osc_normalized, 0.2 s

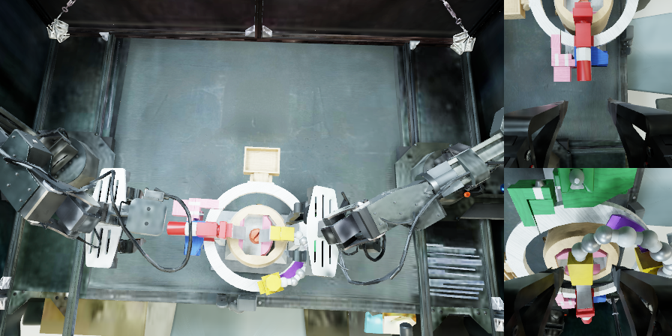R -179 -75 260, -3 41 -91, -100 4 6, 48. L -174 190 323, -1 -33 -94, -100 3 -1, 44. Camera -254 -10 1008, 27 1 -96, 4 -100 0

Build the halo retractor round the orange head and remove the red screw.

[0.000, 0.008, -0.016, 0.000, 0.000, 0.000, -0.63, 0.000, 0.000, 0.000, 0.000, 0.000, 0.000, -0.50]
